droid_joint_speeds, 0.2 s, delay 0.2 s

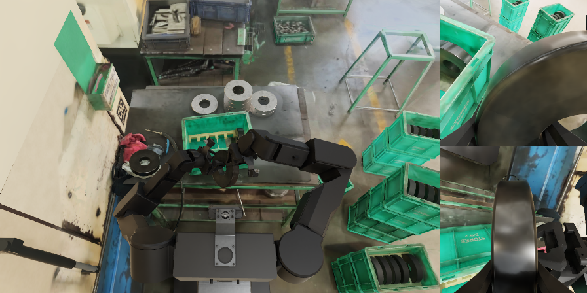R joints -85 30 68 -118 53 68 -65, 347 -27 345, -11 48 -87, -29 82 49, 31. L joints 36 -27 -35 119 67 2 -69, 386 18 288, 28 -80 -52, -86 -45 23, 53. Camera -116 11 1245, 51 1 -86, 1 -100 0

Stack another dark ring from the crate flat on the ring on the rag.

[0.15, 0.12, -0.08, 0.00, -0.04, -0.17, 0.01, 1.00, 0.27, -0.09, -0.28, 0.03, 0.05, 0.26, -0.06, 0.88]
